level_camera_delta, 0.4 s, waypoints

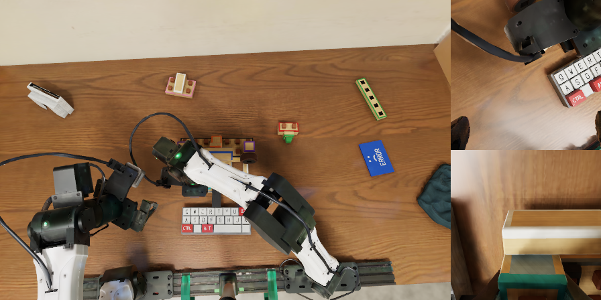R -92 863 218, 0 100 1, 2 -1 100, 31. L -219 710 145, 34 86 38, 88 -14 -46, 92. Camera 911, -1 94 35, 100 1 0

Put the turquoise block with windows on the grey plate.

R504524497497499495469 L501500500500501500501
